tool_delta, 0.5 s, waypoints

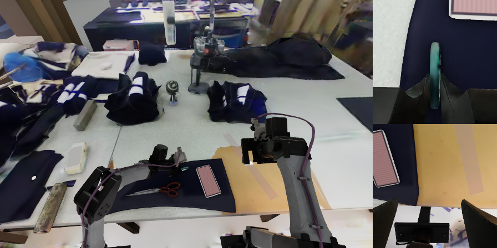R 285 595 341, -3 86 50, 100 0 6, 86. L -40 822 411, 78 57 26, 31 1 -95, 12. Camera 853, 0 73 68, 100 1 0

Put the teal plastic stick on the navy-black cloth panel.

R500500500500500500501 L502502501498499499488
